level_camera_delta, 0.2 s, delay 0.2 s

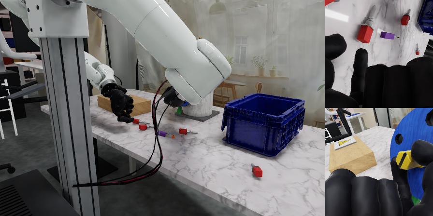R 72 222 998, 28 -11 95, 72 -63 -29, 16, tips -10 -143 194, -1 -160 185, -30 -138 94, -13 -136 83, 2 -128 80. L -138 322 922, 44 85 27, 51 1 -86, 22, tips -31 152 184, -20 171 179, -29 139 86, -18 136 76, 1 130 70. Camera 371, 0 29 96, 100 0 0

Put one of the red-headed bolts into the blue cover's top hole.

R505503505500500500484t500500500i500500500 L500500500500500500503t500500500i500499500
